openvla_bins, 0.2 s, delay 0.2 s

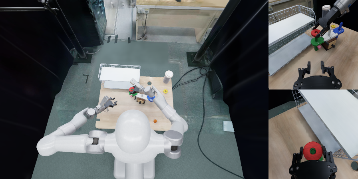R -19 -1 1333, -59 -9 80, 55 -77 32, 57. L -181 101 1257, 65 -38 66, 68 67 -28, 31. Camera 1415, -1 -38 -92

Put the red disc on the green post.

128 134 143 128 128 128 57 128 128 128 128 128 128 114
